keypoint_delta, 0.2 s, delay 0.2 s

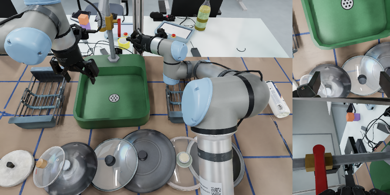R -71 579 824, -74 26 63, 20 97 -17, 0. L -219 517 471, 7 100 4, 99 -6 -12, 87. Camera 869, 2 79 62, 100 -3 0

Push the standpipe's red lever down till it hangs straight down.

R456474494499500500499500500
